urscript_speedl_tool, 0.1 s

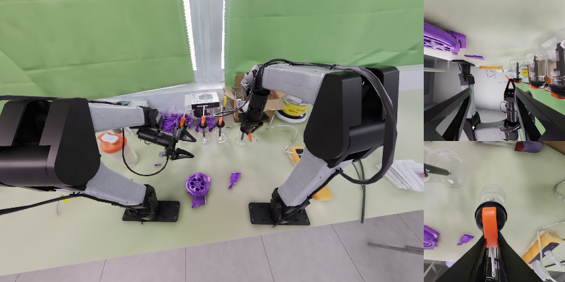R 151 425 376, 0 100 -2, 95 1 32, 15. L -92 429 296, 86 50 -5, 5 1 100, 74. Camera 544, -2 79 61, 100 2 0

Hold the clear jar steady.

speedl(in_tool([0.012, 0.006, 0.015, 0.00, 0.00, 0.00]), a=5) # right
rq_move(138) # right
speedl(in_tool([0.000, 0.000, 0.000, 0.00, 0.00, 0.00]), a=5) # left
rq_move(59) # left
